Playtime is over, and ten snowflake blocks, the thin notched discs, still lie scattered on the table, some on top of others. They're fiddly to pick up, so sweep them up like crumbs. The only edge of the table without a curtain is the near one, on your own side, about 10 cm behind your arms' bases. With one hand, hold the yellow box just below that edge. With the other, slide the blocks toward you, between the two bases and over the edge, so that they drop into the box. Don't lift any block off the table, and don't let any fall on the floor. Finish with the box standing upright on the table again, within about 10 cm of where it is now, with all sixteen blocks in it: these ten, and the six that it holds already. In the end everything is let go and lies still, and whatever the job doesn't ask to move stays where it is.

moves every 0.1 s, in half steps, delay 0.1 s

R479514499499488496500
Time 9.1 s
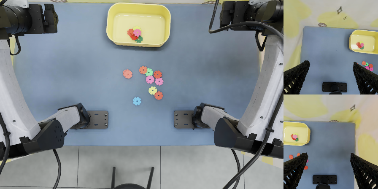C584 R566637322501588547600500499094 L430636319501588547600498501094

R456526499495474491500
R436538500494462487492
R430534499498456484492
R432532498502454483491
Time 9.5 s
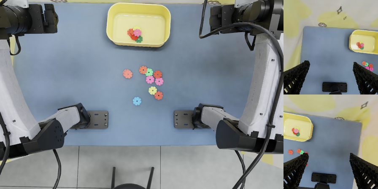C584 R558643321497591541599498512089 L430636319501588547600498501094

R433530497504454482495
R435528498505452481493
R434528501505452481495
R434530501504452482493
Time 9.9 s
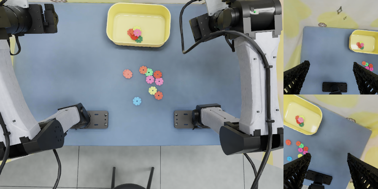C584 R546651320494593536593492537080 L430636319501588547600498501094

R433534502502452483495
R434538504502452483493
R433544505499452483495
R432548508496452482493
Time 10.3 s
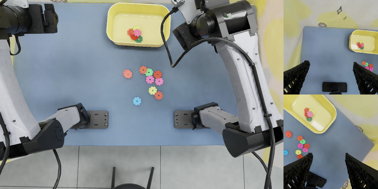C584 R535657319492594534579486559071 L430636319501588547600498501094

R429548507495452481495
R431548506496452482493
R431550503496452482495
R431550503496452482493
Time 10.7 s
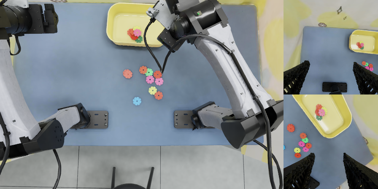C584 R523664319491596528561483577063 L430636319501588547600498501094

R430550502495450481495
R430548502495452481493
R437542504498454484495
R452524507501464489500
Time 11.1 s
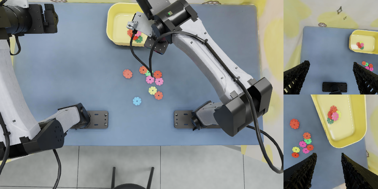C584 R511674318494598521538483591055 L430636319501588547600498501094

R457512511502470493495
R462506510502474493500
R462506510502476493500
R467506506501478494500
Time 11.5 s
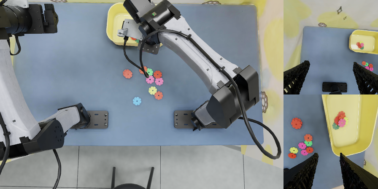C584 R505678318496598518524483596049 L430636319501588547600498501094

R472502507502482496500
R475500507502484496500
R481496508503488498500
R481498505502488496500
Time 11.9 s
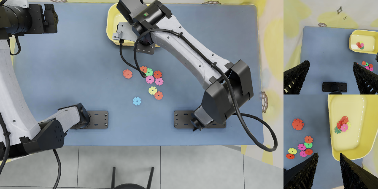C584 R502680318496598517517483597049 L430636319501588547600498501094

R481498505502488496500
R478500505500486497500
R482498504500488497500
R487496506502492499500
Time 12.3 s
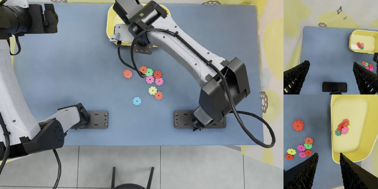C584 R500681318497598517512483598049 L430636319501588547600498501094

R488494504502494499500
R491492505
R491492505
R491492505
R492492503
R492494503
R492494503
R492494503
R492494503
R492494503
R492494503
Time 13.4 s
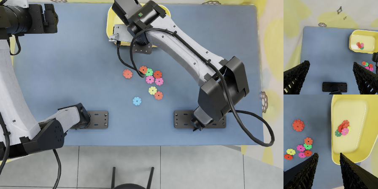C584 R500681319497598517511483598049 L430636319501588547600498501094

R496496501
R499498498
hold
hold
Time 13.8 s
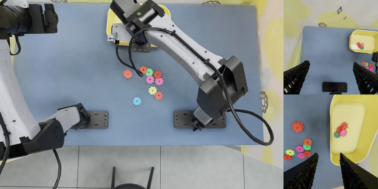C584 R498681319496598518509482598049 L430636319501588547600498501094

R501522504
R500544510499498498500
R503568513499496498500
R506582513
R507570509
R504558512
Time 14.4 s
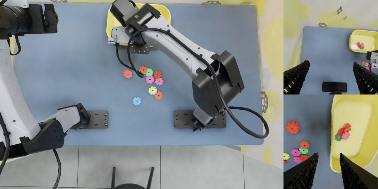C584 R498689320497598517506483598049 L430636319501588547600498501094

R506548513
R509548511
R512542506
R512538503
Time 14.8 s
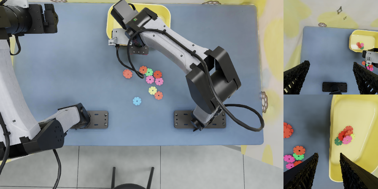C584 R497694322496598519505482598049 L430636319501588547600498501094

R512534503
R514536502
R516538500
R517538499
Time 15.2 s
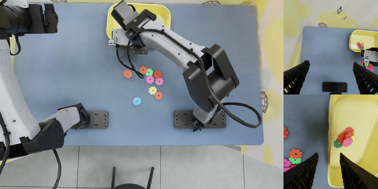C584 R496697323496598519505481598049 L430636319501588547600498501094

R516536498
R516530498494502499460
R516524495494502499460
R516520495494502499471
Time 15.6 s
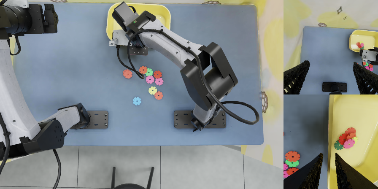C584 R497700324496598519505481598019 L430636319501588547600498501094

R516518495496504498492
R517518492
R517518492496504498500
R517518492494504499500
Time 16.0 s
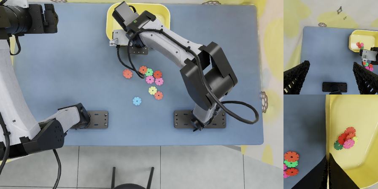C584 R497700324496598520505481598003 L430636319501588547600498501094

R517518492494504499498
R517518492494504499498
R517518492494504499498
R517518492494504499498
R517518492496504498498
R517518492496504498498
R517518492496504498498
R517518492496504498498
R513492494494504499498
R509466495494504499498
R506442485
R498418478
R496424452
R499434427501504504498
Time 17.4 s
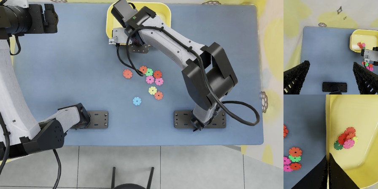C584 R497696323498598517505483598003 L430636319501588547600498501094

R501446405
R506462395
R513476398498506501498
R514484402500508500498
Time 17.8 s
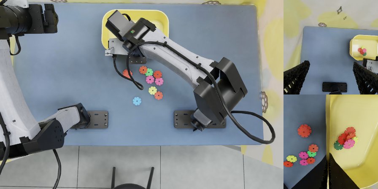C584 R495690310495598517502483598003 L430636319501588547600498501094

R515484406501508502498
R516482408504510502498
R515480409504510502498
R516482411504510502498
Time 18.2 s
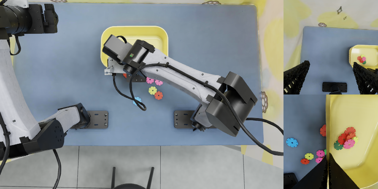C584 R494690295495599516500484599003 L430636319501588547600498501094

R517484412503512500498
R520486413503512500498
R521486414503512500498
R523488413503512500498
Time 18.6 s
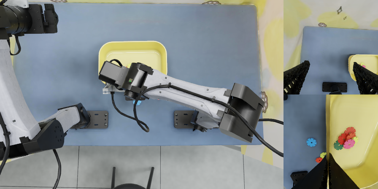C584 R493689280494599516498484599003 L430636319501588547600498501094

R524488415504514499498
R524488417504514499498
R525490419504514499498 L509506498
R526490423504516499498 L519512498
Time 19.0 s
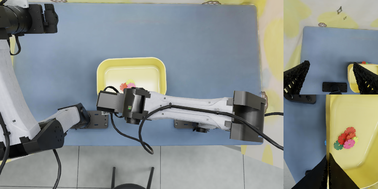C584 R493689264494599516497484599003 L430636319501588547600498501094

R527490425506516501498 L541526493496500501492
R527490425506516501498 L558534490496498501492
R526490426506516501498 L566534486498494501490
R523490429504516499498 L564534488500490503494
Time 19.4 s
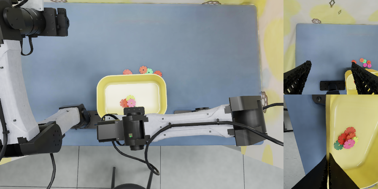C584 R493689249494599516496484599003 L438642318504591542600497496086

R518490430504516499498 L561534490501488504492
R513488429506514498498 L558534493501486504494
R507486425506514501498 L556536494500484503491
R506486427506514501498 L555534495501484502494
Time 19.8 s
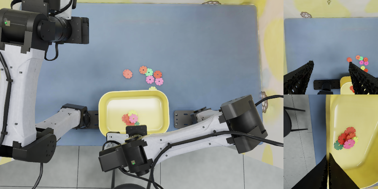C584 R495689235494599516496484599003 L452649316504593537600498494075

R507486428506514501498 L556536497501484502491
R508488430507514499498 L557538495501484502494
R510488429507512499498 L559542497500484503491
R511488430507512499498 L561546500498484504494
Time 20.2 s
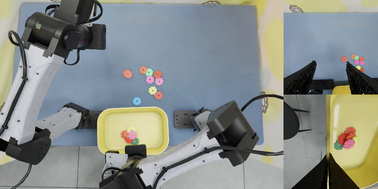C584 R494689220494599516496484599003 L463655313503594535600498495065

R511486430507512499498 L562550502495486504491
R512486432507512499498 L561550500497486502494
R512488432506512498498 L561548500497486502491
R513488433506510498498 L563548499498488504494
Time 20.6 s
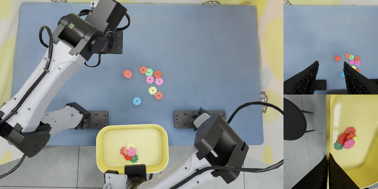C584 R494689205493598516497484599003 L475663311502595531600499497054

R513490433508510497498 L563550499498488504491
R515490432508510497498 L562552497497488505494
R516500434508508497498 L562552497495488504491
R517508438509508495498 L564550498495490504494
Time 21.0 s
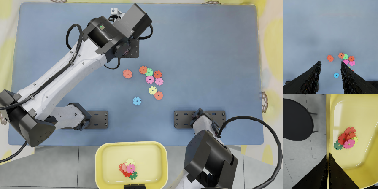C584 R493689190491598516497484599003 L487670309501596527600499498043

R518532458513508494498 L567548498497490502491
R516552472516508495498 L570544498498492501494
R515568496518508496498 L573540499500492500491
R508574504514508499498 L575536502500492500494
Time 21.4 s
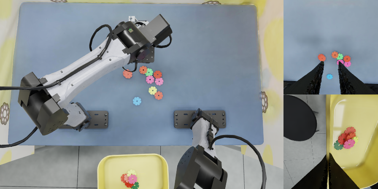C584 R495696181494598520497480598003 L498680307499597522600502499032

R502578509512508503498 L571542500500492500492
R504584518515506503498 L563548499499492498495
R504564518515504503498 L540536499500492500500
R502556516514504504498 L530536499502494499500
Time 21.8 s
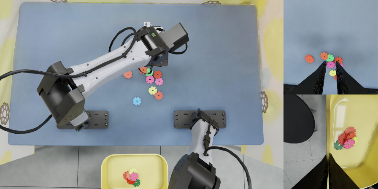C584 R495708181496597523498477597003 L508688306498598520600502500024

R501548514512504506498 L526536497
R503548520514504504498 L523542494
R507544522514504502498 L514546492
R507538522514504502498 L503546490498496507500
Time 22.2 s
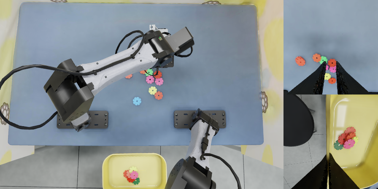C584 R494716180495597525499475597003 L514692306501598522600499501024

R507530522514502502498 L499540493498496507500
R507526522514502502498 L497536492499498506500
R510524525514502502498 L495534491498498507500
R511524527514502502498 L493534491498498507500
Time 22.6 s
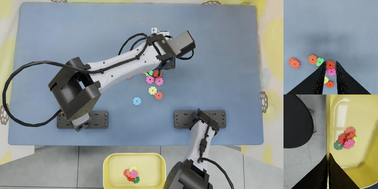C584 R494720180494597525499474597003 L515696305501598522600498502024

R511524527514504502498 L495534491498498507500
R510524525516504500498 L495536491499498508500
R510518525516504500498 L493530491499498508500
R510512525514502502498 L491524492499498508500
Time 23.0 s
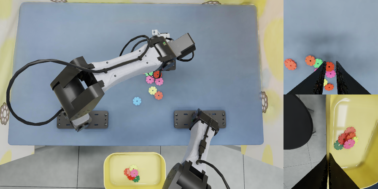C584 R494723180494596527499473596003 L516699305501598521600498502024

R509504524511502501498 L488518494499498508500
R507500522511502501498 L486518496499498508500
R510500525511502501498 L485518494499500508500
R510500525513502500498 L485518494499500508500
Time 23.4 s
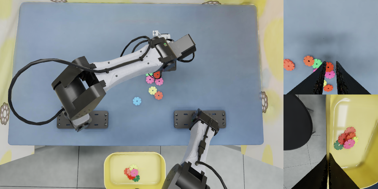C584 R494724180494596527499473596003 L517699305502598522600498502024

R510500525513502500498 L485516494499500508500
R510500525513502500498 L485514494499500508500
R510500525513502500498 L485514494499500508500
R510500525513502500498 L485514494499500508500
R510500525513502500498 L485514494499500508500
R510500525513502500498 L485514494499500508500
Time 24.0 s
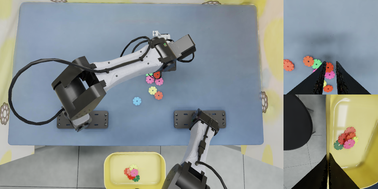C584 R494725180494596527499473596003 L516700305502598522600498502023

R511500524513502500498 L486512496499500508500
R513500523512502499498 L490510497499500508500
R512500521509502498498 L492506499499498506500
R509500518508502497498 L493504501
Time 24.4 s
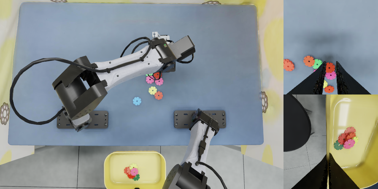C584 R494725181493595529500471596003 L516701304500598521600499502023

R510498515508502497498 L493500501
R507496512506500498498 L493500501
R507496512506500498498 L493500501
R507498512 L493500501
R507498512 L493500501
R507498512 L493500501
R507498512 L494500499
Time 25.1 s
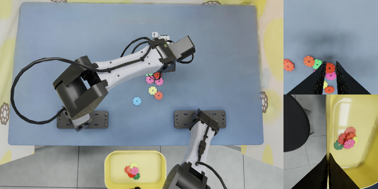C584 R494725182493595530500470595003 L516701304500598521600500503023

R507498512 L494500499
R507498509 L496502498
R506498508 L496502498
R504498505 L496500498
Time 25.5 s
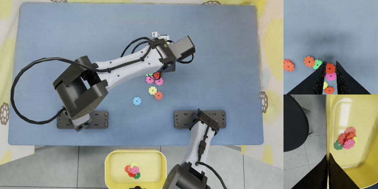C584 R495725183493595531500468595003 L515701305500598521600500503023

R502498503 L496500498
L496502498
L496502498
R503498510 L495516497
R502500516 L496530495
R501498517 L498532497
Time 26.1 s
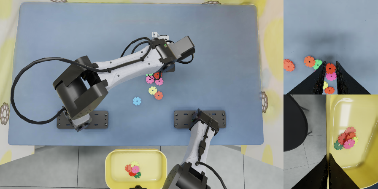C584 R496725184494594533500467594003 L515702304499598521600501503023

R493492513 L504530499
R489488511492500503498 L511524504
R487486503491500505498 L511516504
R479480493489500506498 L511516504
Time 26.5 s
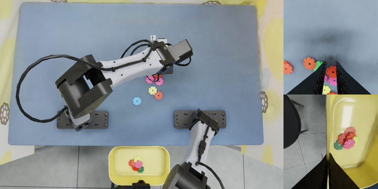C584 R499728188497593537499463593003 L513706303496598520600503503023

R475474484488500507498 L509516505
R476472486488500507498 L508518504
R476474486488500507498 L508520504
R476474486488500507498 L508520504
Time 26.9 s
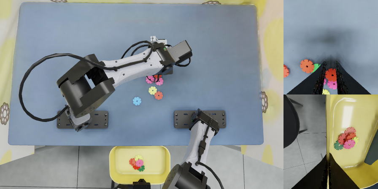C584 R499728189497593537499463593003 L514708303497598520600503503023

R476472486488500507498 L508520504
R475474484488500507498 L508518504
R476474486488500507498 L507518502
R476472486488500507498 L507518502
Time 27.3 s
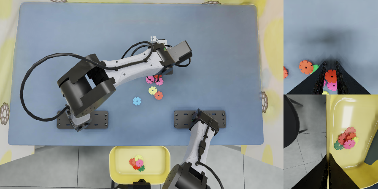C584 R499728189497593537499463593003 L514709304497598521600502503023

R476474486488500507498 L506518501
R476474486488500507498 L506518501
R475472484488500507498 L506518501
R475472484488500507498 L506518501
R476474486488500507498 L506518501
R476474486488500507498 L506518501
R475474484488500507498 L506518501
R475472484488500507498 L506518501
R476472486488500507498 L506518501
R475472484488500507498 L506518501
R476474486488500507498 L506518501
R476474486488500507498 L506518501
R475474484488500507498 L506518501
R476472486488500507498 L506518501
R476474486488500507498 L506518501
R476474486488500507498 L506518501
R476474486488500507498 L506518501
R475474484488500507498 L506518501
R476474486488500507498 L506518501
R476474486488498507498 L506518501
R480476485489498506498 L506518501
R482478486489498506498 L506518501
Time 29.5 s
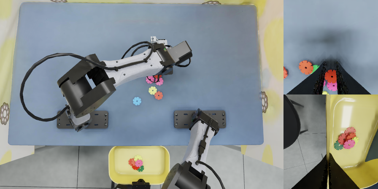C584 R498727189497593536499464593003 L514709304497598521600502503023

R482480486489498506498 L506518501
R482480486489498506498 L506518501
R482480486489498506498 L503492500
R484480487489500506498 L502464499
R484480487489500506498 L504452489500512497500
R486482488492500506498 L509440483500524497500
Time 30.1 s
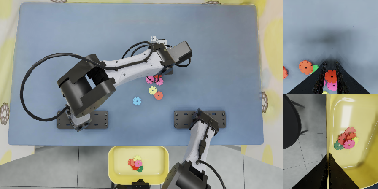C584 R497727188496594535499465594003 L514709303497598521600503503023

R490488490494498505498 L516442475502538496500
R491490492495498504498 L522448470502550493500
R491490492495498504498 L522460467499558493500
R491490492495500504498 L519472462499560496500
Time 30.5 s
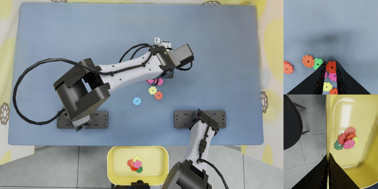C584 R497726188495594534499466594003 L515705300499598522599504488023

R491490492494500502498 L519480459498562494500
R491490492494500502498 L525482457495564491500
R491490492495500504498 L531478458496564488500
R491490492495500504498 L536474461496564485500
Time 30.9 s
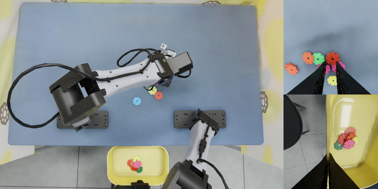C584 R497726188495594534499466594003 L514705295500598520592508462023

R491490492494500502498 L537474460498562484500
R491490492494500502498 L536474459496560485500
R491490492495500504498 L538478455496544485500
R491490492495500504498 L539482456496530485500
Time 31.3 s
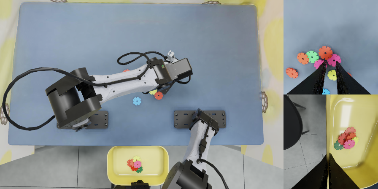C584 R497726188495594534499466594003 L515705290505598518579508439023

R491490492494500502498 L537486460498518484500
R491490492494500502498 L532488472496510485500
R491490492495500504498 L528494480496506485500
R491490492495498504498 L528498483496504485500
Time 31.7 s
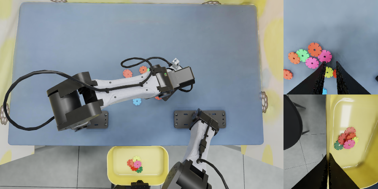C584 R497726188495594534500466594003 L518706285507598518573507433023

R491490492494500502498 L525504483496504485500
R493490491494500502498 L524510486494504487500
R493490491495500504498 L523514490494502487500
R491490492495500504498 L525512493494502487500
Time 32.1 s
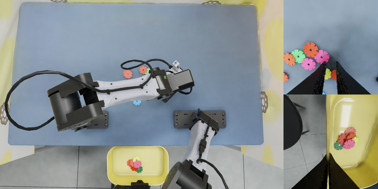C584 R497726188495594534499466594003 L518707284508598518573506432023

R491490492495500504498 L522516493494502489500
R493490491494498502498 L522516493494502489500
R491490492494498502498 L519512492493502491500
R491490492495500504498 L519512492493502491500
